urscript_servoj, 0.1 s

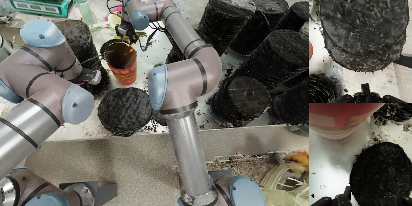R joints 105 -32 38 -103 -80 38, 810 89 96, 8 20 -98, 38 90 21, 51. L joints 59 -103 120 -107 -91 -108, 391 225 196, 0 0 -100, -98 21 0, 0. Camera 82 2 749, 43 -7 -90, -8 -100 4
servoj([1.8281, -0.5562, 0.6628, -1.8006, -1.3920, 0.6711]) # right
rq_move(108) # right
servoj([1.0373, -1.8019, 2.0994, -1.8669, -1.5820, -1.8812]) # left
rq_move(255) # left

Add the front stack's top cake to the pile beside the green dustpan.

servoj([1.8274, -0.5618, 0.6628, -1.7983, -1.3898, 0.6709]) # right
rq_move(106) # right
servoj([1.0395, -1.8040, 2.0981, -1.8646, -1.5820, -1.8800]) # left
rq_move(254) # left
